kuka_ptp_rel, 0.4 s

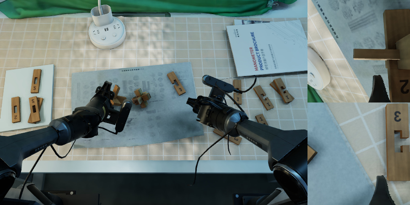R joints 38 97 -47 -39 37 90, 301 -174 46, 41 -17 -90, -38 -92 0, 45. L joints -40 89 -37 71 25 14, 318 159 66, 63 -2 -78, -72 38 -59, 43. Camera -21 -4 855, 38 1 -92, 2 -100 0

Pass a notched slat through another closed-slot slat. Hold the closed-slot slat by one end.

R: GRIP(44.3)
L: PTP_REL {A1 1.36, A2 -11.06, A3 -1.13, A4 -20.64, A5 6.26, A6 19.77}
L: GRIP(43.8)
